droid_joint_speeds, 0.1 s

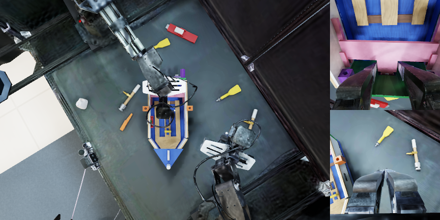R joints -14 -23 42 -33 46 60, 154 -175 184, 49 34 -80, 58 -81 1, 0. L joints 8 18 13 10 62 32, 90 87 61, 16 7 -99, -85 52 -10, 31. Camera -4 -55 863, 5 8 -100, 85 -52 0

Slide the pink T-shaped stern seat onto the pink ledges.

[0.00, 0.00, 0.00, 0.00, 0.00, 0.00, 1.00, 0.00, -0.02, 0.04, 0.00, -0.01, 0.00, 1.00]
